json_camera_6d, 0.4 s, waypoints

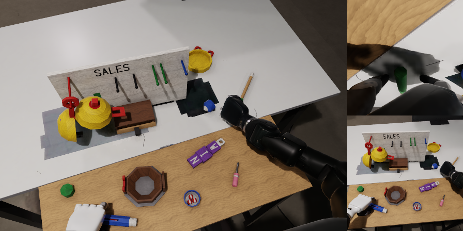R 217 -18 1000, 25 -1 97, -90 -38 23, 45, tips -31 77 171, -33 141 178, -32 98 117, -52 101 114, -69 103 109. L -195 297 807, 14 28 95, 9 -96 27, 58, tips -7 75 175, -7 148 186, 6 98 122, 25 101 123, 44 103 122. Camera 862, 0 -50 -87
{"right": {"position": [0.217, -0.018, 1.000], "rotation": [-0.369, 0.924, 0.101, -0.896, -0.382, 0.226], "gripper": 0.045, "thumb": [-0.031, 0.077, 0.171], "index": [-0.033, 0.141, 0.178], "middle": [-0.032, 0.098, 0.117], "ring": [-0.052, 0.101, 0.114], "little": [-0.069, 0.103, 0.109]}, "left": {"position": [-0.195, 0.297, 0.807], "rotation": [-0.986, -0.047, 0.160, 0.089, -0.958, 0.271], "gripper": 0.058, "thumb": [-0.007, 0.075, 0.175], "index": [-0.007, 0.148, 0.186], "middle": [0.006, 0.098, 0.122], "ring": [0.025, 0.101, 0.123], "little": [0.044, 0.103, 0.122]}}

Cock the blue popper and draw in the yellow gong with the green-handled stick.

{"right": {"position": [0.218, -0.016, 1.000], "rotation": [-0.369, 0.924, 0.101, -0.896, -0.382, 0.226], "gripper": 0.040, "thumb": [-0.031, 0.077, 0.171], "index": [-0.033, 0.141, 0.178], "middle": [-0.032, 0.098, 0.117], "ring": [-0.052, 0.101, 0.114], "little": [-0.069, 0.103, 0.109]}, "left": {"position": [-0.195, 0.296, 0.807], "rotation": [-0.986, -0.039, 0.161, 0.083, -0.957, 0.277], "gripper": 0.054, "thumb": [-0.007, 0.074, 0.175], "index": [-0.007, 0.149, 0.186], "middle": [0.006, 0.098, 0.122], "ring": [0.025, 0.101, 0.123], "little": [0.044, 0.103, 0.122]}}
